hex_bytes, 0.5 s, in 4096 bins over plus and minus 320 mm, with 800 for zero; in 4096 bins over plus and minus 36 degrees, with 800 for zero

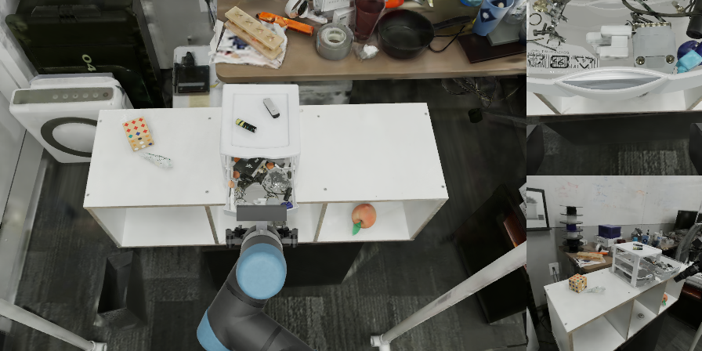R -6 929 353, -1 83 56, 100 0 1, 85. Camera 1053, 0 89 46, 100 0 0

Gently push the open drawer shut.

8A47FD85D8037F9805011
